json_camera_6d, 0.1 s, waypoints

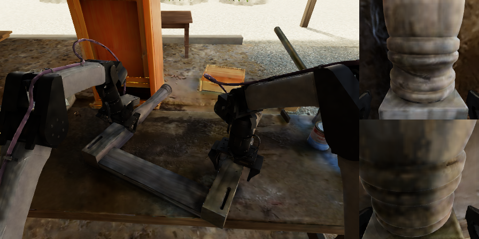R 156 153 643, -4 85 53, 89 26 -37, 90. L -205 23 788, 8 66 75, 89 29 -35, 90. Camera 555, 0 -78 -63
{"right": {"position": [0.156, 0.153, 0.643], "rotation": [0.451, -0.456, 0.767, 0.892, 0.265, -0.367], "gripper": 0.090}, "left": {"position": [-0.205, 0.023, 0.788], "rotation": [0.445, -0.695, 0.565, 0.892, 0.288, -0.348], "gripper": 0.090}}

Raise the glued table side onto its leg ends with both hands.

{"right": {"position": [0.154, 0.151, 0.648], "rotation": [0.443, -0.474, 0.761, 0.896, 0.275, -0.349], "gripper": 0.029}, "left": {"position": [-0.203, 0.030, 0.791], "rotation": [0.453, -0.693, 0.561, 0.888, 0.292, -0.357], "gripper": 0.030}}
